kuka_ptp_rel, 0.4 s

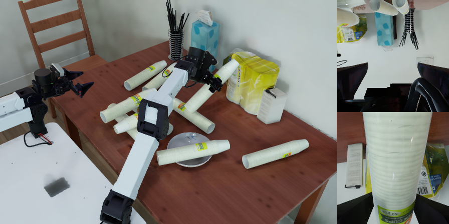R joints 23 150 154 -42 25 25, 629 -82 197, 82 -7 -57, 16 98 11, 49. L joints 0 2 0 -1 3 3, 243 303 173, 100 0 -6, 1 100 5, 88. Camera -237 -854 988, 48 60 -64, 78 -62 0

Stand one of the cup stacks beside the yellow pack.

R: PTP_REL {A1 0.05, A2 6.06, A3 1.45, A4 20.82, A5 -2.33, A6 -9.89}
R: GRIP(27.9)
